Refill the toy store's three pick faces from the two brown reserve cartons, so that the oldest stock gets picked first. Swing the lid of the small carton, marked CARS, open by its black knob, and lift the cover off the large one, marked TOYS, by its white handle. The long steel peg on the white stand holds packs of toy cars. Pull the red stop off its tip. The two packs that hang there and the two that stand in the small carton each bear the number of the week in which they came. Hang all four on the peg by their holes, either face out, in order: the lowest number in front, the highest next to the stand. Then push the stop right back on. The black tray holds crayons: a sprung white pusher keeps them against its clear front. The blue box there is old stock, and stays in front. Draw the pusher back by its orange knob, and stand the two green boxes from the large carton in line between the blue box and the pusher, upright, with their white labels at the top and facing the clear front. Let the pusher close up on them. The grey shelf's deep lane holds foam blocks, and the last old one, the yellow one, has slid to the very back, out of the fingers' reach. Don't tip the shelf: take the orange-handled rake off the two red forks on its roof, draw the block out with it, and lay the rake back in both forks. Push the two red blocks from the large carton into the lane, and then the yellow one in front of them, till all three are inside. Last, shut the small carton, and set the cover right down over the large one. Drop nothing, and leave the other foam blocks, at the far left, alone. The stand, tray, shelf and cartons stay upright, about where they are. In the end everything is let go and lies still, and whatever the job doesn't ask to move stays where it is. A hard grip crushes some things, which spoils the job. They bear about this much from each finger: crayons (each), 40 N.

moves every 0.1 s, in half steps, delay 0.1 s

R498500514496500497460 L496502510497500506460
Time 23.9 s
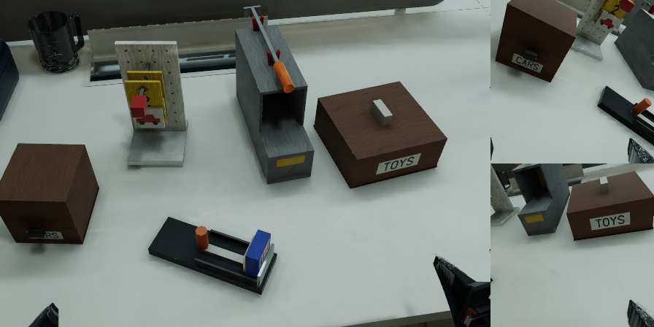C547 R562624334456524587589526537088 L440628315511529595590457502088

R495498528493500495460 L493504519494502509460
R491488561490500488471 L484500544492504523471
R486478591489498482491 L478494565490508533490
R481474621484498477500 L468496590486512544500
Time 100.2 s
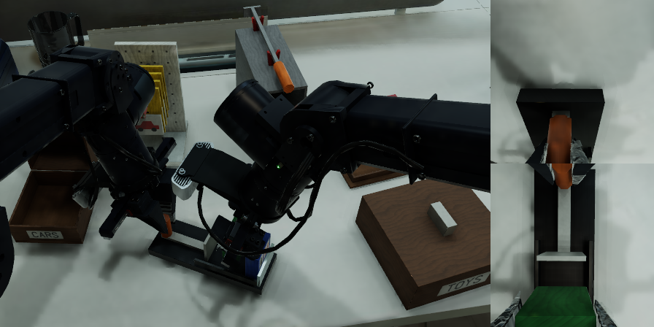C547 R493635345463592514536501593044 L472644355532594487539500592015

hold
R504506499
R511508498
R510512500
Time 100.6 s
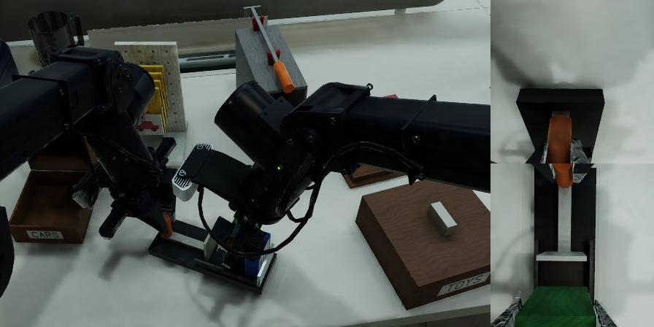C547 R494636345463592513536501593044 L472644355532594487539500592015

R504512501
R500510502
R498510502502500500490
R498504502
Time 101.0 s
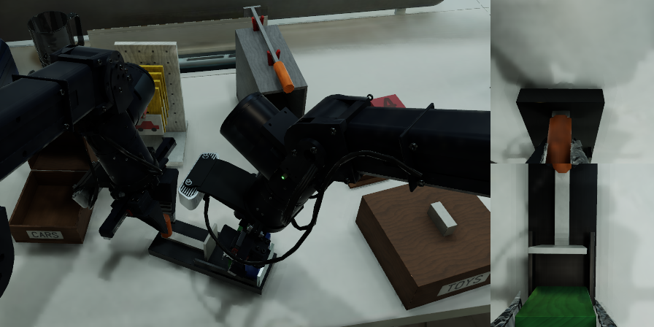C547 R495639345464592513536501593044 L472644355532594487539500592015

hold
hold
hold
R502502500500502500517
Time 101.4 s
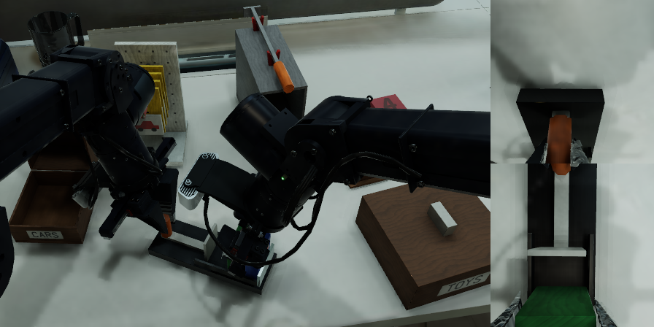C547 R495639345463592513536501593044 L472644355532594487539500592015

R502502500500502500517
R504484499500500498511
R504464499
R508428499500502500500
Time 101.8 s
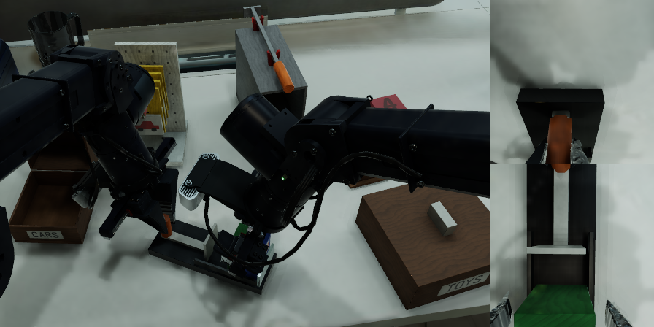C547 R495639345464592513536501593058 L472644355532594487539500592015

R513402498
R531414509500510502500
R549442521498516500500
R579478546496528497500
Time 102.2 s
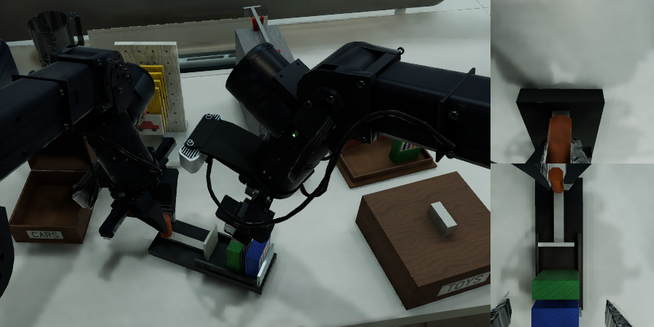C547 R498624347463592515539500592058 L472644355532594487539500592015

R598492566498536500500
R613498583500544500500
R617500587500548502500
R615500587502548502500
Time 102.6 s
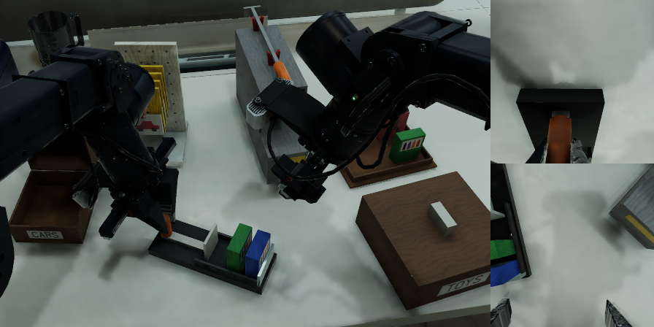C547 R517623361469592522560501580058 L472644355532594487539500592015

R617500587502546502500
R616500589502546502500
R614500591502546502500
R612502589502546500500
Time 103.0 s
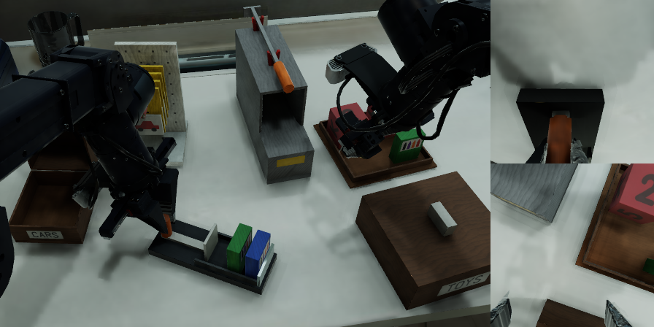C547 R537623376476592530579501561058 L472644355532594487539500592015

R609504584500546500500
R586520566500536502500
R565536546500526502500
R532540526500514502500
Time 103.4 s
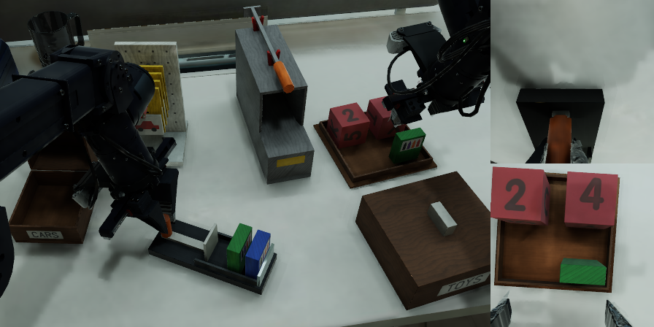C547 R560627393486592537594501535058 L472644355532594487539500592015

R508540514502506500500
R499524504
R499508504
R497498504
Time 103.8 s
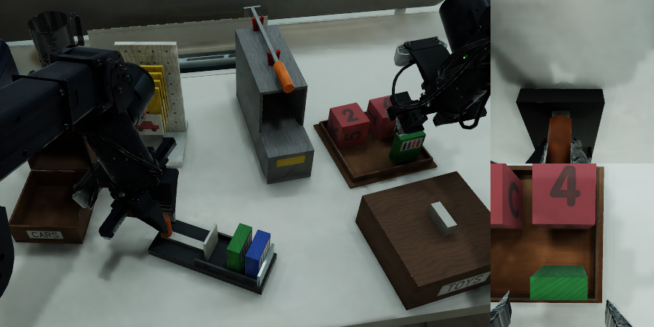C547 R563633396487592537595501531058 L472644355532594487539500592015

hold
hold
hold
R497514506
R496534511
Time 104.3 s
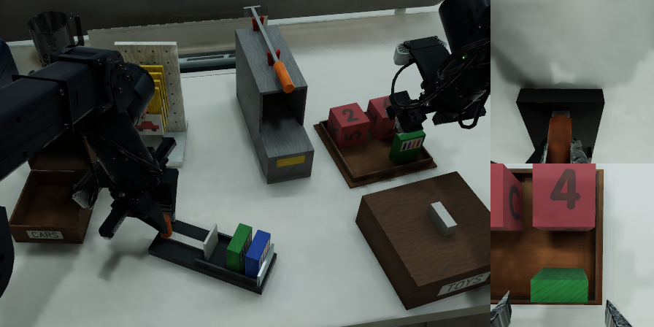C547 R563633396487592538595500531058 L472644355532594487539500592015

R495548515
R493548515
R496526510
R497508504
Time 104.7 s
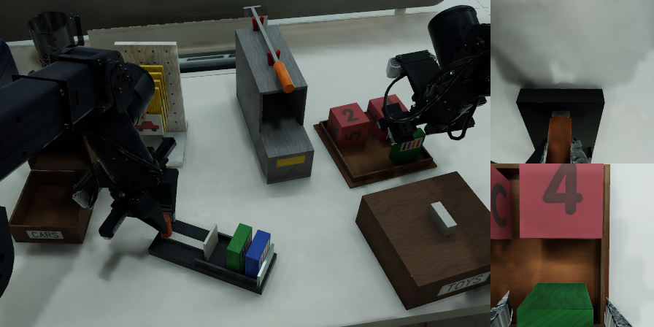C547 R562641398487592537595501531058 L472644355532594487539500592015

hold
hold
hold
hold
R500500500498500500477
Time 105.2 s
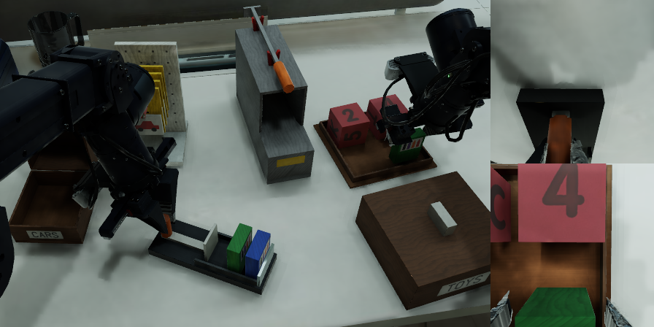C547 R562642399487592538595501531058 L472644355532594487539500592015

R500500500498500500477
R500500500498500502487
R500500500500500500493
R500500500500500500493
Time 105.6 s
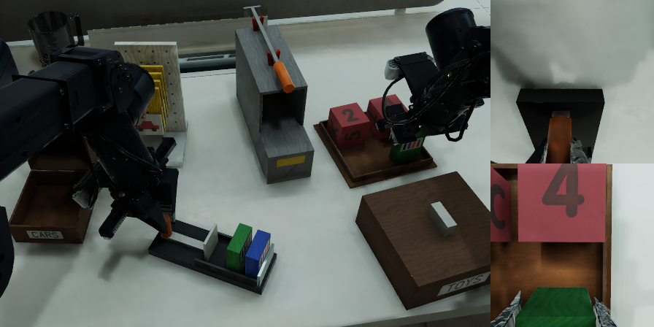C547 R562642399488592537595501530043 L472644355532594487539500592015

R500500500500500500493
R500484500
R500468500
R498430498
R499400496
R483400483502494500490
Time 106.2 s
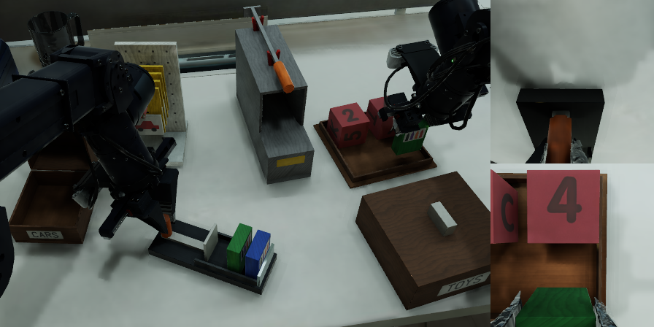C547 R561634399488592537595501530043 L472644355532594487539500592015

R469418468500488500490
R436456446498476500490
R414478434498468500490
R392490422500460500490
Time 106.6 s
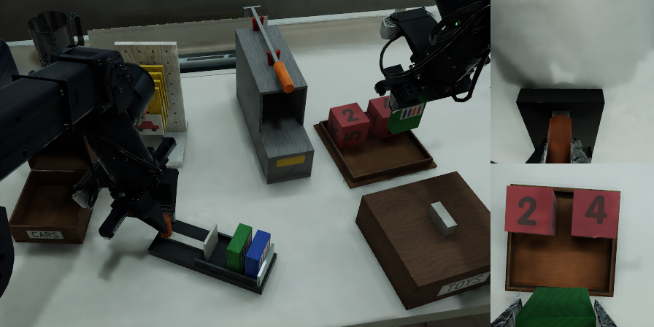C547 R553621393484592536592500539043 L472644355532594487539500592015

R385494417502456502490
R380492418502456502490
R380490420504456503490
R382492418502456502490
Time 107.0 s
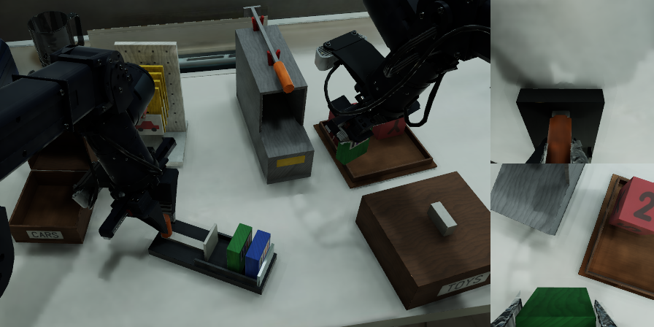C547 R531621377475592530578501562043 L472644355532594487539500592015

R382492418502456502490
R384492419502456502490
R383494417502456502490
R392498422500460500490
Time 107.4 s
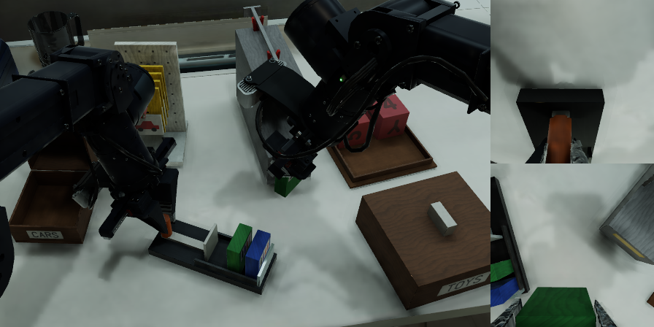C547 R508619361467592523558501582043 L472644355532594487539500592015

R401500428498462500490
R430514449500472500490
R451532465500480500490
R474556483500490500490
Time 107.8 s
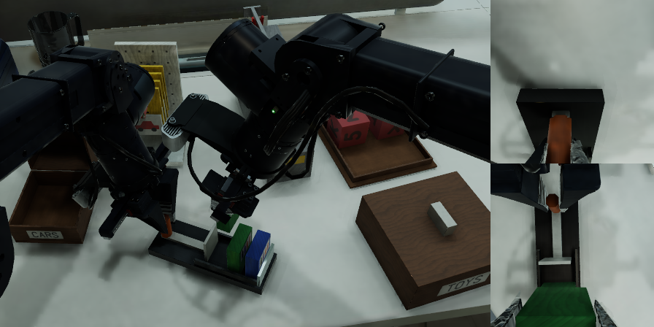C547 R491621348463592515539501592043 L472644355532594487539500592015

R489574496
R495564503
R493546505
R493520505
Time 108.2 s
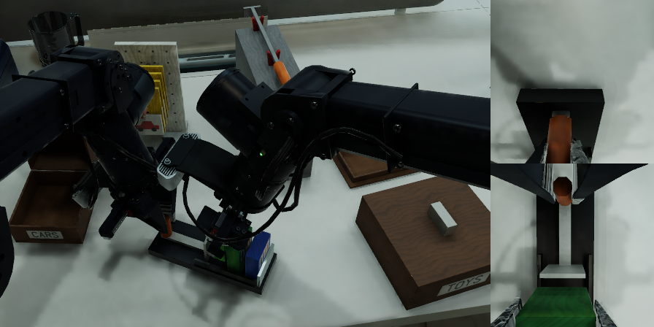C547 R489633346464592513537501593043 L472644355532594487539500592015

R495506503
hold
hold
hold
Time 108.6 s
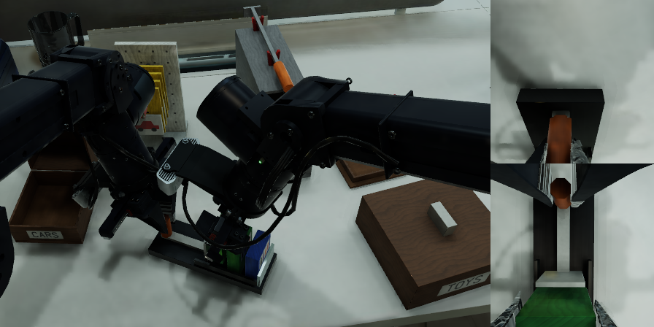C547 R489635347463592514536501593043 L472644355532594487539500592015

hold
R498506502
R498512502498502500490
R500520502
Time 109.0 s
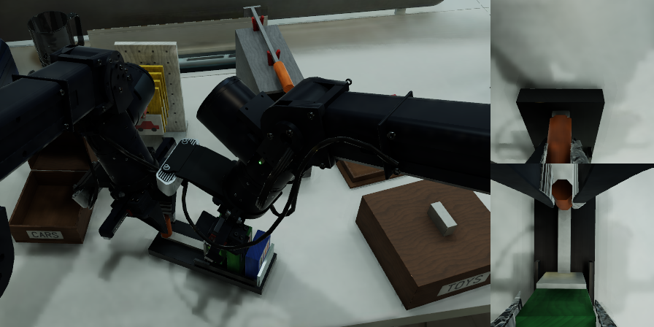C547 R488636347463592514536501593043 L472644355532594487539500592015

R500526500
R500518502
R498506502
hold
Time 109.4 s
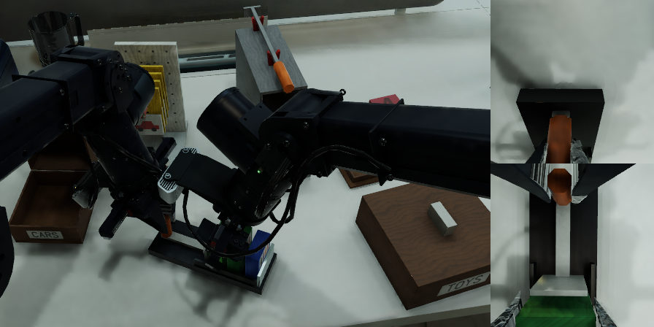C547 R489639347463592513536501593043 L472644355532594487539500592015

hold
hold
R500500500500500500517
R500500500500500500517
R502484500500500500512
